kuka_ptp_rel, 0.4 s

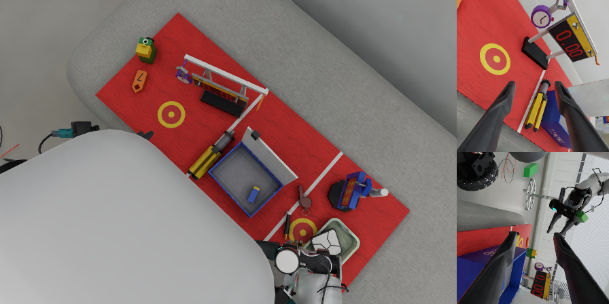R joints -27 -43 48 5 -61 -24 -81, 135 -88 105, -51 82 -24, -19 17 97, 38. L joints 35 54 -29 -43 -95 18 -47, 149 204 128, 92 5 -38, 34 -57 75, 41. Camera 168 -14 795, 11 11 -99, 69 -72 0

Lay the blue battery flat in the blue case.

R: PTP_REL {A1 -15.45, A2 6.66, A3 9.50, A4 -4.01, A5 -16.06, A6 1.56, A7 -4.63}
R: GRIP(39.1)
L: PTP_REL {A1 0.73, A2 -0.23, A3 0.93, A4 -0.35, A5 0.06, A6 0.17, A7 0.81}
L: GRIP(41.2)
